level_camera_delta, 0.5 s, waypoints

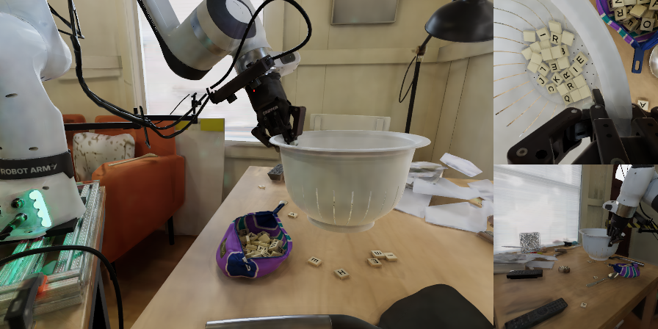R 92 130 547, 36 89 -28, -70 46 54, 14. Camera 307, 0 26 96, 100 -1 0

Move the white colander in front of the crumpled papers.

R632503650509471494487
